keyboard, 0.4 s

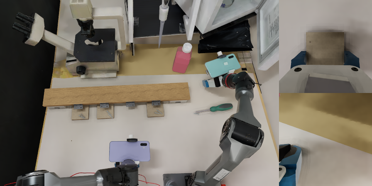R 351 960 456, -14 86 49, 94 -4 33, 3. L -48 958 63, -3 97 26, 99 -1 17, 73. Camera 973, 1 92 38, 100 -1 0

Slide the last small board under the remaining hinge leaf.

R> a1 x3 L> d1 f1 w26 e1 x2
